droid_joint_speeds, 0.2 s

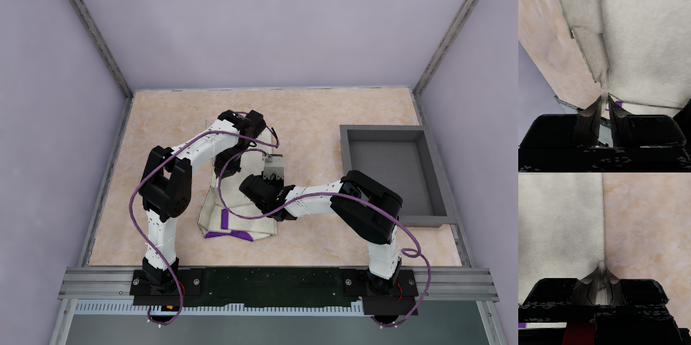R joints 59 111 58 -1 47 44, 302 -1 22, 83 -1 -56, -2 -100 0, 12. L joints -34 116 96 -74 -25 -31, 315 161 86, 18 39 -90, -3 -91 -40, 12. Camera -173 7 947, 50 3 -87, 1 -100 -3

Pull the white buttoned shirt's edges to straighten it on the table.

[0.00, 0.00, 0.00, 0.00, 0.00, 0.00, 1.00, -0.16, 0.24, 0.19, -0.04, 0.00, -0.19, 1.00]
